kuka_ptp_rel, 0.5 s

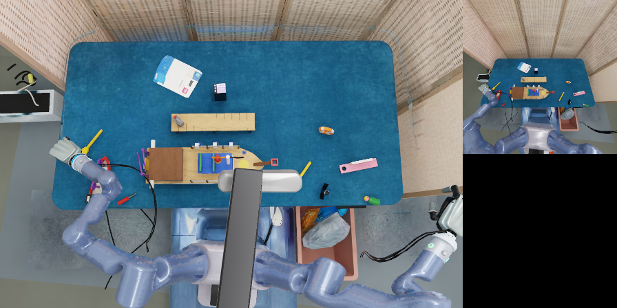R joints -36 -11 34 -123 125 -69 -171, 249 -601 359, 53 24 -81, 77 -54 34, 38, tips -34 80 132, -33 139 133, -28 83 92, -42 84 79, -72 98 93. L joints -20 -93 -53 -68 10 64 81, 368 614 72, 9 -8 -99, 58 82 -1, 28, tips 17 82 123, 14 132 126, 15 85 84, 29 85 71, 58 99 87. Camera 167 9 1422, 17 1 -99, 6 -100 0

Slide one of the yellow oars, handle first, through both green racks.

R: GRIP(43.2)
L: PTP_REL {A1 -1.50, A2 -1.93, A3 0.25, A4 6.06, A5 0.90, A6 -1.87, A7 -1.24}
L: GRIP(32.2)
